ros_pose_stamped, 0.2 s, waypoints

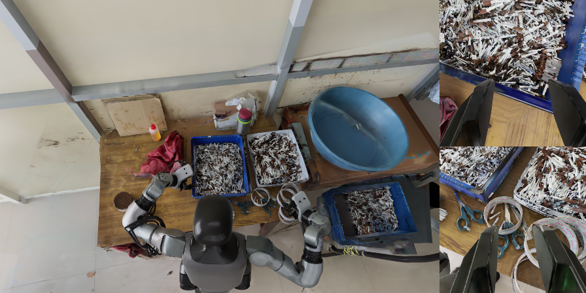R 193 -269 176, 64 49 -59, 59 -81 -4, 27. L 281 114 112, 30 -66 -69, -90 -44 3, 47. Camera -121 1 1166, 48 1 -88, 5 -100 2
right_pose: {position: {x: 0.1931, y: -0.2687, z: 0.1759}, orientation: {x: -0.849, y: -0.267, z: -0.428, w: 0.156}}
right_gripper: {position: 0.0274}
left_pose: {position: {x: 0.2808, y: 0.1142, z: 0.1121}, orientation: {x: 0.782, y: -0.484, z: 0.326, w: 0.218}}
left_gripper: {position: 0.0467}

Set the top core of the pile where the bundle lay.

right_pose: {position: {x: 0.2079, y: -0.2701, z: 0.1291}, orientation: {x: -0.871, y: -0.370, z: -0.300, w: 0.115}}
right_gripper: {position: 0.0264}
left_pose: {position: {x: 0.2722, y: 0.1767, z: 0.1267}, orientation: {x: 0.794, y: -0.446, z: 0.358, w: 0.207}}
left_gripper: {position: 0.0473}
